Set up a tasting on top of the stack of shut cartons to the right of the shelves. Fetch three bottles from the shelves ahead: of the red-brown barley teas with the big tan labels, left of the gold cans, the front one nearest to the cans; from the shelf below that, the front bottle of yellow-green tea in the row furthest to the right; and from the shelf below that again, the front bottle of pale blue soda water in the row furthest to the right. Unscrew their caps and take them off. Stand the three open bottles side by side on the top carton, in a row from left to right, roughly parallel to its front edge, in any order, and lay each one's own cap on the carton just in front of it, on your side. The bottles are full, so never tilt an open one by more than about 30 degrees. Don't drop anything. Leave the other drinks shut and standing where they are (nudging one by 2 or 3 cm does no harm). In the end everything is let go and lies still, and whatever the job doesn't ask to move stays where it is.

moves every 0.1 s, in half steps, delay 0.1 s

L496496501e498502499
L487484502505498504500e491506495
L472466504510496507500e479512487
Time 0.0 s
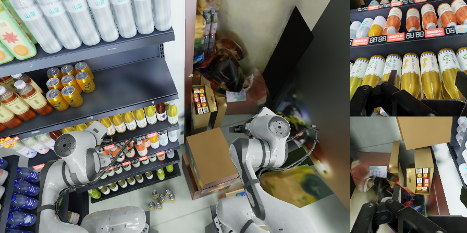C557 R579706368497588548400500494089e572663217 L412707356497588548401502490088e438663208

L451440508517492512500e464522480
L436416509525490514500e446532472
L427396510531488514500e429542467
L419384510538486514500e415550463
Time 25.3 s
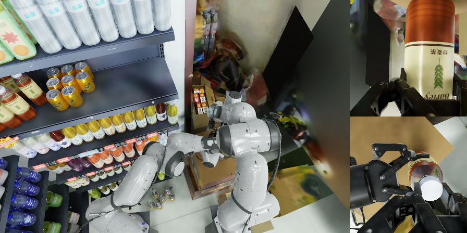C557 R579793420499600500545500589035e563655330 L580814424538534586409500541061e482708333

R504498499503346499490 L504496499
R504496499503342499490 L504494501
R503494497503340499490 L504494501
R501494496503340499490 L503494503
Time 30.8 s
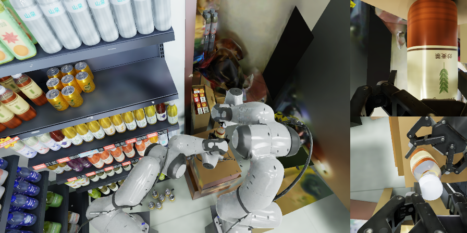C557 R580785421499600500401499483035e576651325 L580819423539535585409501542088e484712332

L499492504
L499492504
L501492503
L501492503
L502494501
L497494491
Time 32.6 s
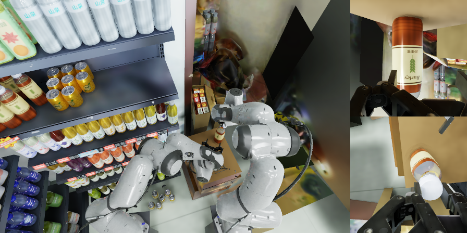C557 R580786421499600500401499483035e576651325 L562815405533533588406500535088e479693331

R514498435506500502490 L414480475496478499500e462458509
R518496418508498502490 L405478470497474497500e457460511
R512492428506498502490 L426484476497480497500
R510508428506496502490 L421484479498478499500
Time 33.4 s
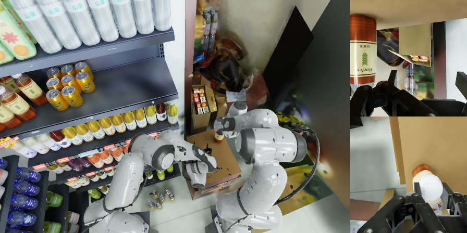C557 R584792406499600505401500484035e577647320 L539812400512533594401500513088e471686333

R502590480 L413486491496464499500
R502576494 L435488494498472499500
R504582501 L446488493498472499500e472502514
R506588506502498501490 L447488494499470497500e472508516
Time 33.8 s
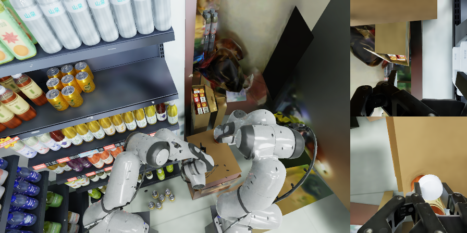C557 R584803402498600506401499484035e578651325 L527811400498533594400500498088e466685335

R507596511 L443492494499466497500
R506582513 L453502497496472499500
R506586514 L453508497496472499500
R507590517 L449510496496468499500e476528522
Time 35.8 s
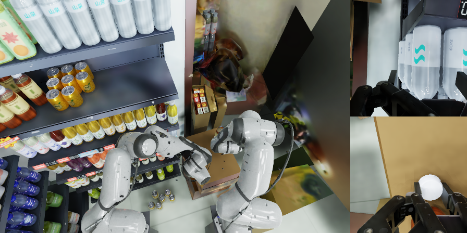C557 R583839403496600507401498485035e581677348 L503807400460533586410502457088e453691343

R513508504 L506512502495496503500
R510508503 L505512504
R506506502 L505510504
R502504501 L504508501
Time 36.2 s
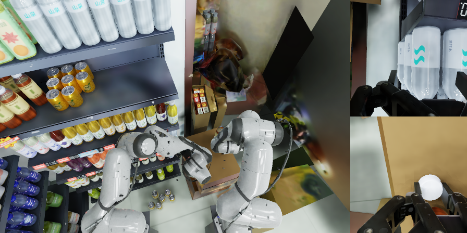C557 R584840403498600507401499483035e581678349 L503808400459534585410501456088e453693344

L502506501
hold
hold
hold
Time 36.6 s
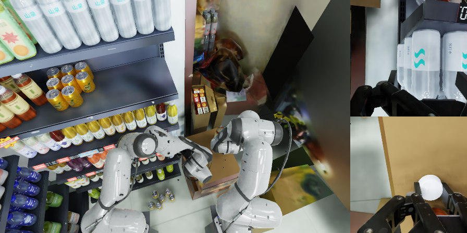C557 R584840404498600507402499483035e581678349 L504809401458534584411500455088e453695344

L500496500
L500496500
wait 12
R500500500502500501519
R500500500502500501519
R500500500502500501519
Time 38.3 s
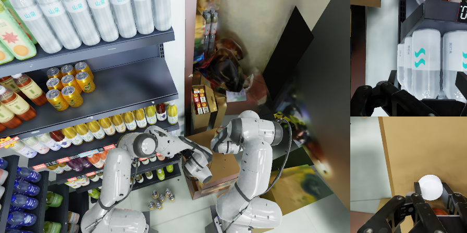C557 R584840404498600508402499483039e581678349 L504809401458534584411500455088e453694344

R501500498500500500512
R499496497
R499494497
R499494497
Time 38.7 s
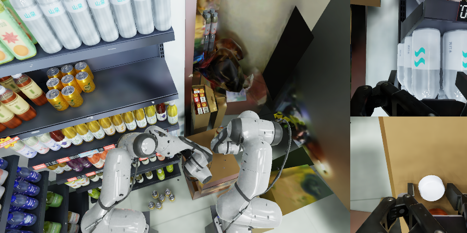C557 R584841404498600508402500483054e581678349 L504808401458534584411500455088e453694344

R499496497
R499496497
R499496497
R499496497
R499496497
R499484497
R499474496
R504446495
R507418490 Le482516509
R507424483 Le480518510
R515414480 L497502501500496500500
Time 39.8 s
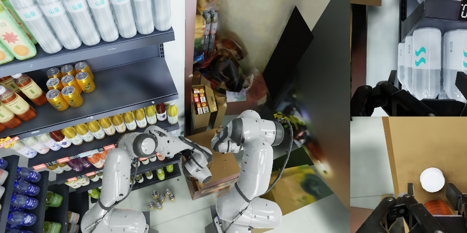C557 R585836406498600510402500483054e581675347 L504808401459534585410501456088e452694344

R521408479 L497506501498494499500
R526402479 L499508502498492499500
R528396479 L499508508498486499500e489544513
R528392479 L499508516498480499500e493552515
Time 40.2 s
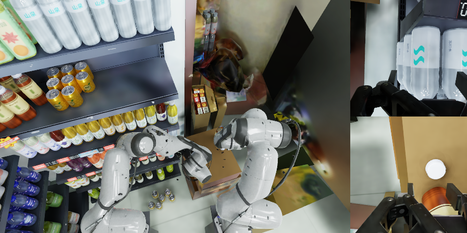C557 R589824406499600510401500483054e582666340 L503807401457534584411501454088e450695345

R526392479 L497510522497474501500
R526394479 L493514527497468501500
R526394479 L490516526496464501500
R526396479 L488518524494460500500
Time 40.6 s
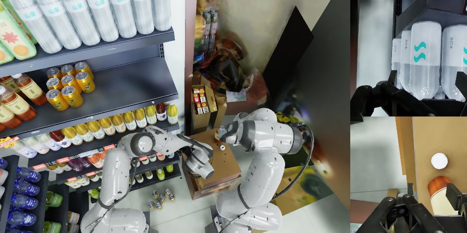C557 R595810407499600509401500483054e583657331 L502806405450533580416502446088e450700346

R523396480 L491518522494458500500
R523396482 L493516523495456503500
R520398483 L495516522495456503500e542570499
R508398494 L494518519495456503500e545570496
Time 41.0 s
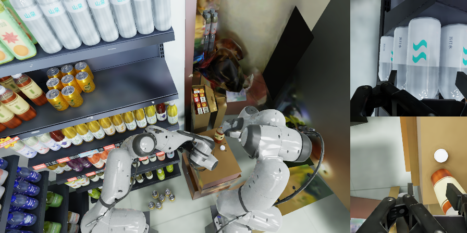C557 R599795407498600509401500483054e583649321 L499806410437533570426503433088e452706347

R497400503494500500500 L490522518493456502500
R489402513491500501500 L488524519493456502500
R474410529491500501510 L474524521493464502500
R464418541490502499510 L466524523493472502500
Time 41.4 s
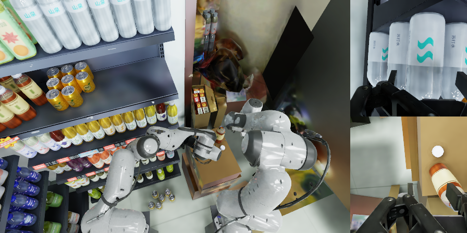C557 R600782408498600507402499482056e580645314 L497806416426533559439504421088e455712347

R453428548490502499507 L456524520493480502500
R448436553488504498504 L452522518493484502500
R449440555489506496500 L452520518493488502500
R468458540491506495500 L465518510494492500500
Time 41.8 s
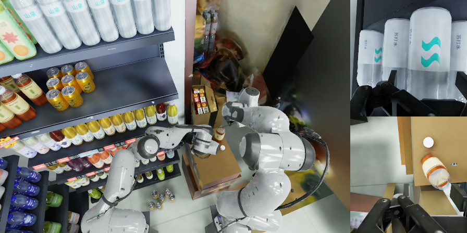C557 R592770415497600504402498480067e578643312 L491808420421533552445503416088e455716347

R481472532491506495500 L474518509494494500500e500496500
R493484523491506495500 L481518508e502496501
R503494518492506493500 L487516506
R506500513494506494500 L495510503
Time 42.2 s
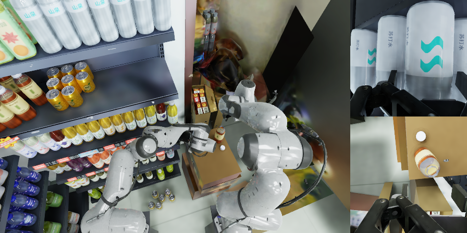C557 R587765420496600502402497480069e576644312 L486809422420533550447502415088e453716347

R508504509494506494500 L499508502
R509504505494506494500 L502506501
R509504505494506494500 L502506501496498499460
R509502505496506492500 L500506500496498499460
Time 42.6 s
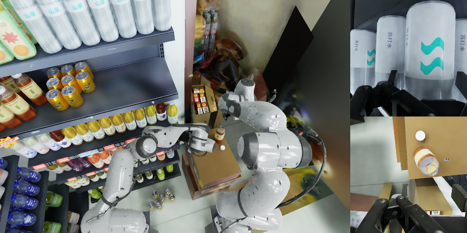C557 R587765420496600501402497481069e577644314 L486809422420533550447502415087e452716348

R507502504497504495500 L500504500496500499460
R503502503 L502500501497500501460
L504496501499500502460
L502498501501500503460
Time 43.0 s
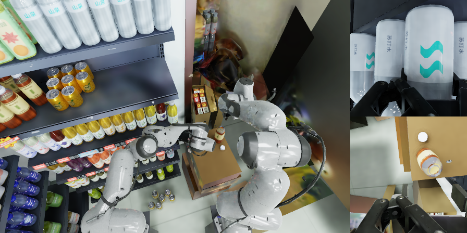C557 R588765421499600500402499482069e577645315 L486810422420535549448500415060e453715347

L502498501502500501460
L500498500500500500460
hold
hold
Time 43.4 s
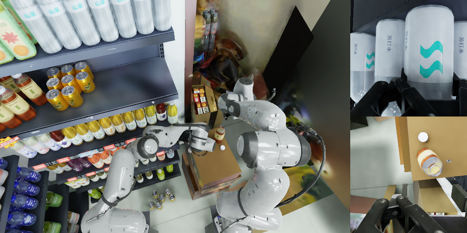C557 R588765421499600500402499483069e577645315 L486810422420534549448500415060e454715347

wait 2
R501500498500548500500 L500488500
R501500498500594500500 L500476500
R501500498500630500500 L519466481500510500490
R501500498500642500500 L535456463502518501490
R500498500500608500500 L531458464502518501490
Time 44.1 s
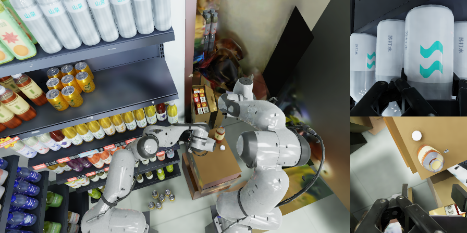C557 R588765421499600500404500527069e576645315 L487810422421535550447500415060e454714347

R498498499499600502500 L540462452504524501490
R500498500501600503500 L547468446504528501490
R498498499501600503500 L552472441506532500490
R496498499501616504500 L570476451509540499490
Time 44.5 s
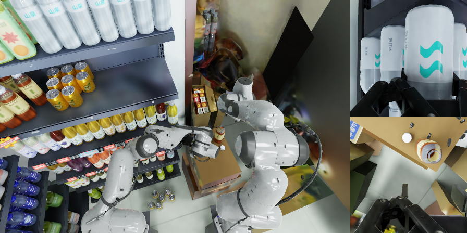C557 R588765420501600500432500573069e575645315 L494808414426536557438497421060e454710347

R494498498501630504500 L582476465511548499490
R494498500501602504500 L569474482511540497490
R494498500501610504500 L571476500511542497490
R494498498503626505500 L579480517511546499490
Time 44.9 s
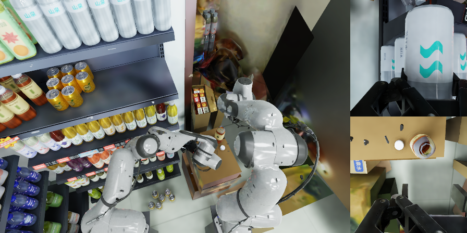C557 R588765419502600501483500599069e574645315 L505810407438538569425497434060e455708346

R494500498501598504500 L560476521511538499490
R494500498501606504500 L569478522510542501490
R492500498502624507500 L581480524510548501490
R494500498502596507500 L596482527510554501490
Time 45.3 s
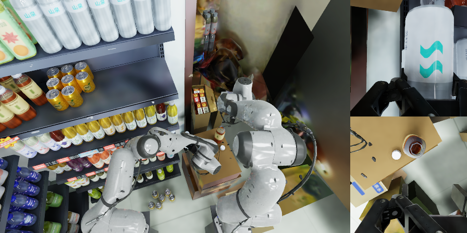C557 R588765419503600501538498592069e573645315 L514812409452538579414499449060e456707346

R492500498500558506500 L603484525511558499490
R494500498500528506500 L608484522511558499490
R494500498500514506500 L609484520511560499490e516472490
R482504496500508506500 L609484520509558499490e518472489
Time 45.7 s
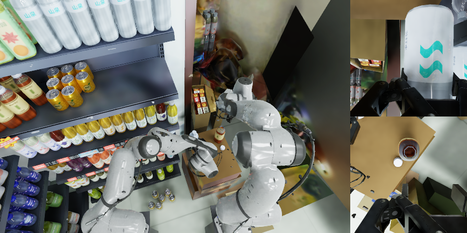C557 R587765419503600500564498576069e573645315 L528815412475538589404499473060e456706346

R470510495501506504500 L611482521509558499490
R447522489 L610480523511556497490
R426532483 L607480521509552497490
R431534480 L587482515509542497490e532482485
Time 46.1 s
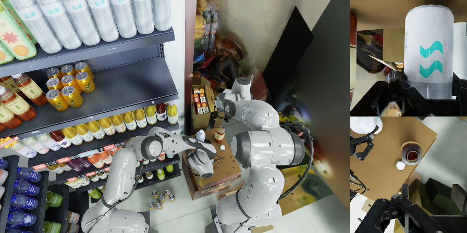C557 R583766419502600500566499575069e572645316 L541817415500538593400500500060e458704345

R426538481 L576484512508534496490e537480482
R426540483 L572482510508532496490
R419544483505502504500 L575478507509530492490
R437536486506502502500 L560478504507524490490e535484482
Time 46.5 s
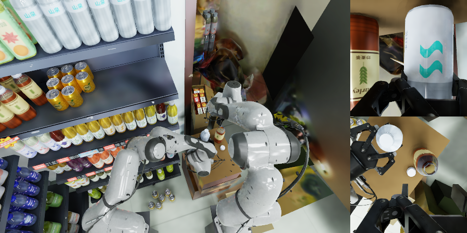C557 R572770416502600498567500575069e569645316 L550818417515538591401497517060e462704343

R439544487506500502500 L546482502506518489490e533484481
R441552487506500502500 L540484500505514491490
R439560487506500502500 L540480498505514491490
R451552491506500502500 L535482496506512489490
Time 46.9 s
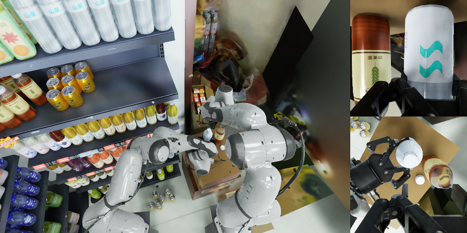C557 R562776414501600498567501575069e567646318 L554818418521537590403497524060e465703342

R468554494506502502500 L527484496504510489490e521486486
R486554498506502502500 L520486496503508490490e521484486
R496552501506502502500 L519484493503506490490
R497548501506500502500 L521482492503504490490
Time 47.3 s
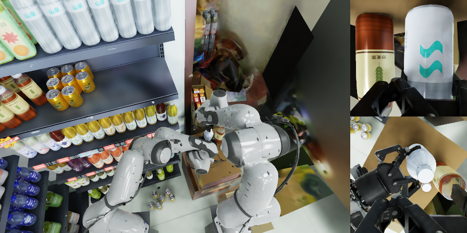C557 R557784413502600498567501574069e565648321 L555818419524537590404497527060e467702341

R497542501508500502500 L519484492503504490490
R496534501508500502500 L513488492502504492490
R496522501505500504500 L508492494502502494490e514488490
R496520499505500504500 L501498496e511490491
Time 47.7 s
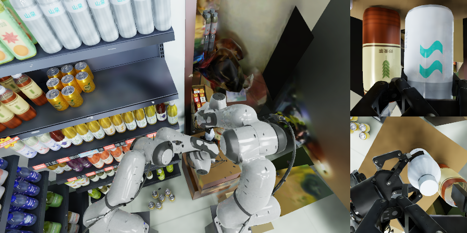C557 R557789413502600498567500574069e564650324 L558816418526535590404500528060e469701339

R496518501505500504500
R495522503507500504500
R495524503505500504500 L497500497
R496520501505500504500 L496500499
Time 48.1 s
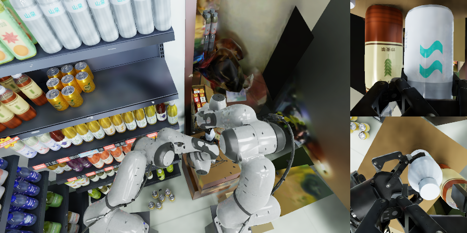C557 R557791413502600498567500574069e564651325 L558816418527534590404501528060e471700339

R496514501505500504500 L496500499
R495508503507500504500
R494504505507500504500
R495504503507500504500
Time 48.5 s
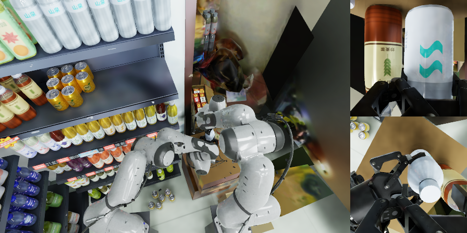C557 R557793413502600498567500574069e564652326 L558816418527534590404501528060e471700338

R496504499
R499504496
R499502496
hold
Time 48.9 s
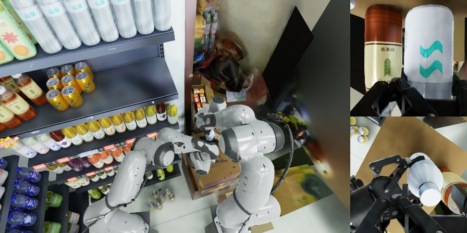C557 R556794413500600501568499574069e564652326 L558816418527534590404501528060e471700338

hold
R502496501
R502496501
R500496500
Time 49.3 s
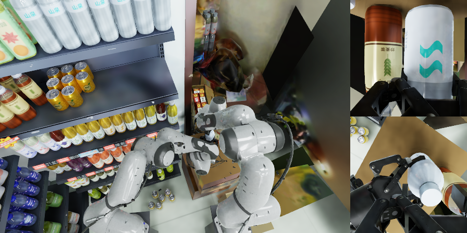C557 R556794413500600501567499574069e564652326 L558816418527534590404501528060e471700338

R500496500
R498496499
R500496500
hold
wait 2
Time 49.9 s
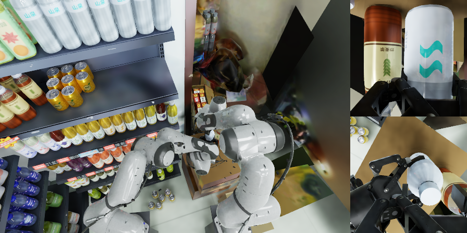C557 R556794413500600501567499574069e564652326 L558816418527534590404501528060e471700338

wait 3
R499494496
R498490493
R498490493
R499492491
R499494491498500499460
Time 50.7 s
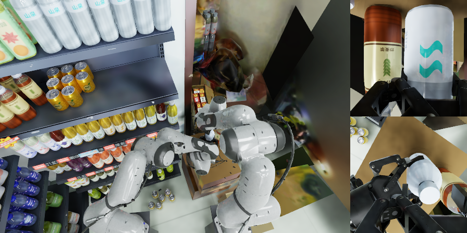C557 R556793413500600502567499574069e564651326 L558816418527534590404501528060e471700338

R498498493496500499460
R498498493496500499460
R498500493496500499460
R499500496498500499460
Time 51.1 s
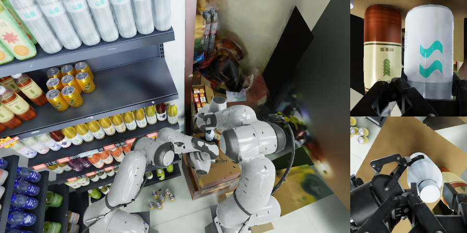C557 R556792413500600502567499574040e564651325 L558816418527534590404501528060e471700338

R499498497498500499465
R499498497498500499470
R499498497498500499471
R499498497498500499471
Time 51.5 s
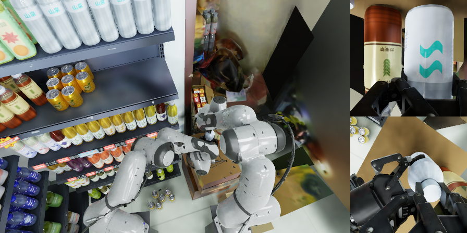C557 R556792412500600501567499574030e564651325 L558816418527534590404501528060e471700338

hold
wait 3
R500498500501454498490
R498498499501406498490
R500498500500368500490
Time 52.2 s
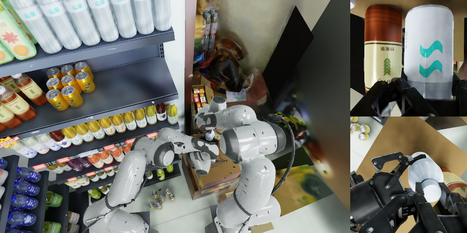C557 R556792412500600501558499581030e565651325 L558816418527534590404501528060e471699338

R500498500500352500490
R502498501500344500490
R502496501500340500490
R501496503500340500490
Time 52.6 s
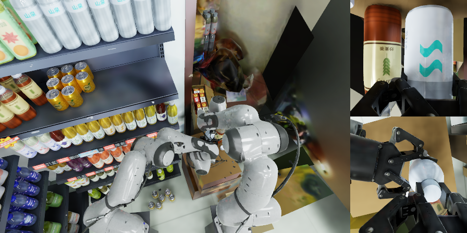C557 R557792412500600500488500599030e567651325 L558816418526534590404501528060e470699338

R503496505502340501490 Le510498495
R503496505502340501490 Le511498493
R503500505502340501490
R505502506502340501490
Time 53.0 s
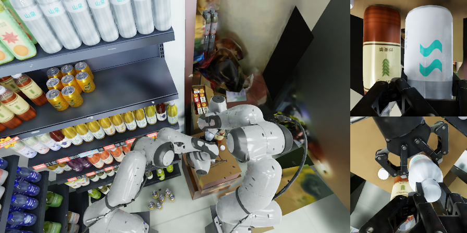C557 R557791412499600499419500559030e570650325 L557816418526535590404501528060e471699338

R504502508502340501490 L504498499
R504498508501388503490 L504504501
R503494509503434503490 L504510501
R501488511504468501490 L503514503
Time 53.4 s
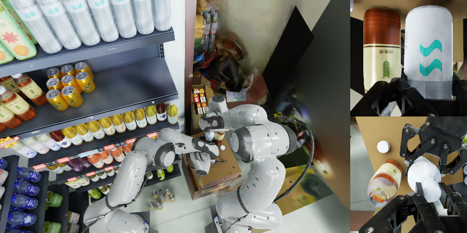C557 R557790413500600498400499493030e573650324 L558817417527534590404500528060e471700338

R501482511504484501490 L501518503
R500478513504492501490 L501522503
R500476513504494501490 L501524503
R504480514506496502490 L501526503
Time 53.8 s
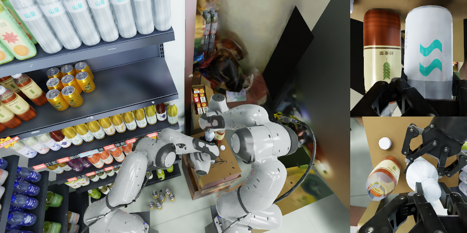C557 R557788412500600497401499484030e574649323 L558817417527534590404499529060e472700338

R504480514506496502490 L501530503
R505482512 L499532502
R505486512 L499528502
R503492511 L502524501
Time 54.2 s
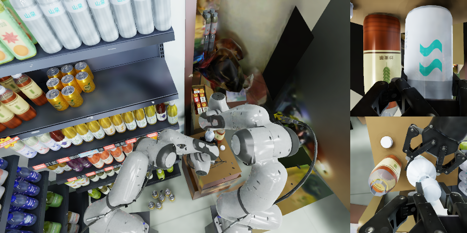C557 R557785413501600498401500483030e573648321 L558819417526534590404499529060e473701338

R503496511 L502518501
R503500511 L501516503
R503500511 L501514503
R501500511 L501514503
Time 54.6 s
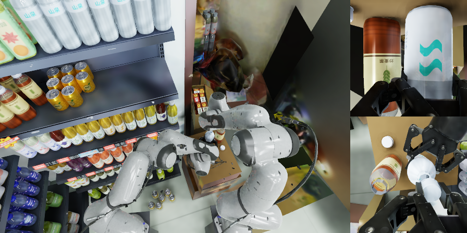C557 R557784413501600498401501483030e573648321 L558820417526535590404499528060e473702338

R501500511 L502514501
R499502510 L501512498
R497502510 L501512496
R495502509 L501512496
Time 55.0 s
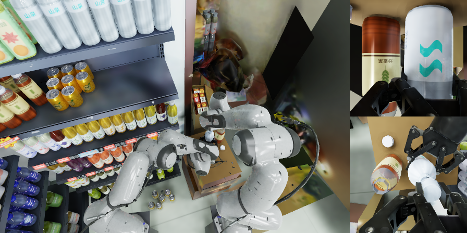C557 R558784413500600498402500482030e574648321 L558821418526534590404501527060e473703338

R496504505 L502512494
R497504503 L500510494
R500506500 L501510492
R500506500 L499510491
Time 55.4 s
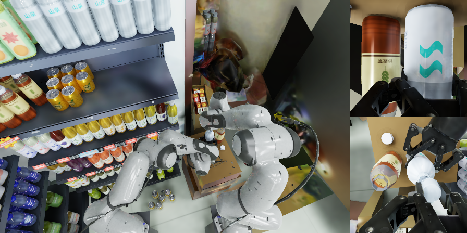C557 R557783414499600500402499482030e574648321 L558821419526533591404501528060e473703338

R501506498 L499510491
R501506498 L499510491
R501504498 L499510491
L499510489
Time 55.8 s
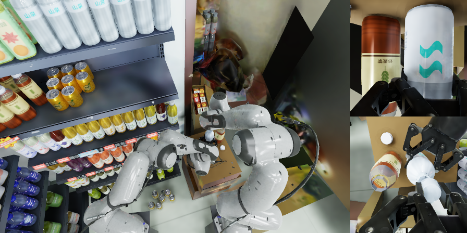C557 R557784414499600500402499482030e574648321 L558821419527533591404501528060e473704338

L499510489
L499510489
L499510489
L499510489497502501528
L499510489497502501528
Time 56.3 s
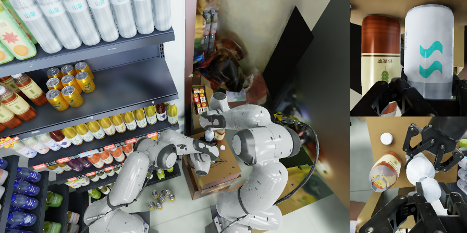C557 R557784414499600500402499482030e574648321 L558821419527533591404501528060e473704338

L499510489497502501528
L498506493497500501521
L497496501497500501512
L496488507
